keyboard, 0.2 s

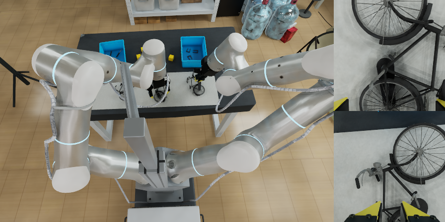R 165 927 686, -41 89 19, 91 39 13, 16. L -67 964 610, 0 100 2, 95 0 33, 83. Camera 1000, -2 89 45, 100 2 0

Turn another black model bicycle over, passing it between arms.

R> d3 r5 s2 z2 L> a2 f7 w1
